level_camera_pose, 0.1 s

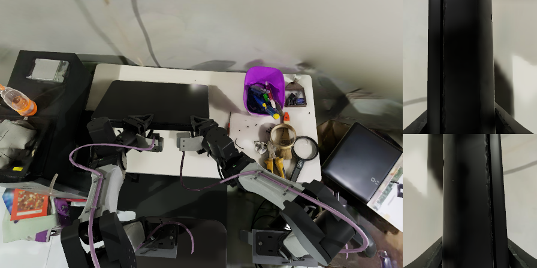R -19 758 299, -53 41 74, 7 -85 52, 43. L -160 754 304, 51 46 72, -5 86 -51, 42. Camera 1003, 1 94 33, 100 -1 0
R495690325447541574507415552043 L460688326551546572495586449042

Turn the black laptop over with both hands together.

R495684322446525580512408537000 L462687322556533576494593464005
